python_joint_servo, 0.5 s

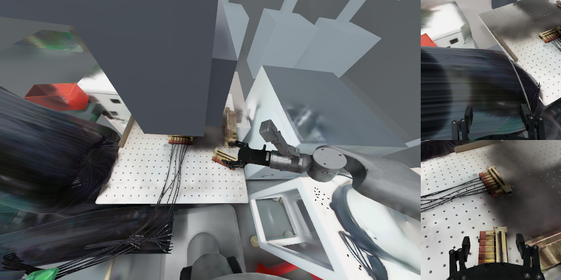R joints 9 72 -47 -118 48 5 17, 347 -93 68, 41 78 -47, 88 -47 0, 69. L joints 75 51 -83 -97 -48 19 -71, 257 528 231, 71 -39 -58, -49 -87 -1, 70. Camera 175 37 453, 51 -14 -85, -10 -99 11
right.servo_j([0.165, 1.259, -0.825, -2.060, 0.830, 0.083, 0.291])
right.gripper.move(0.069)
left.servo_j([1.316, 0.891, -1.445, -1.685, -0.833, 0.333, -1.233])
left.gripper.move(0.070)

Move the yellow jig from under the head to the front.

right.servo_j([0.206, 1.210, -0.837, -2.011, 0.811, 0.088, 0.333])
right.gripper.move(0.070)
